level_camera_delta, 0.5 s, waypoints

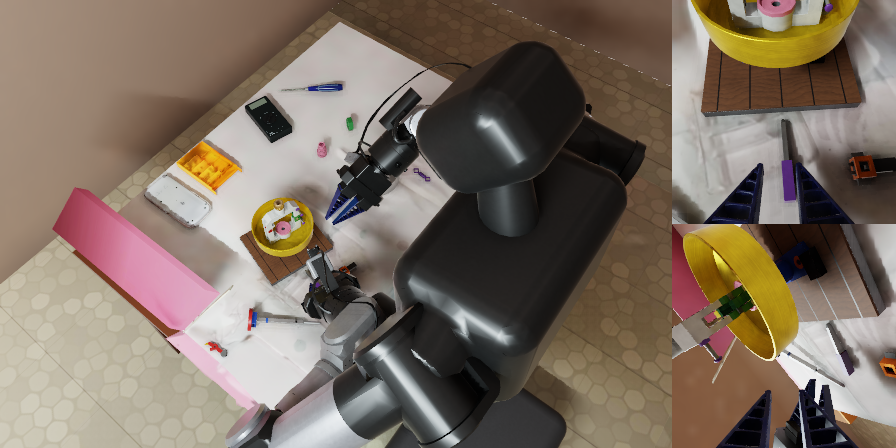R -15 1024 613, -70 57 -43, 67 73 -13, 21. L -48 1090 487, -39 64 66, 85 -2 52, 25. Camera 1153, -1 86 50, 100 1 0

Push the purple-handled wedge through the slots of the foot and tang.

R502500501495504498499 L509516493497501497501
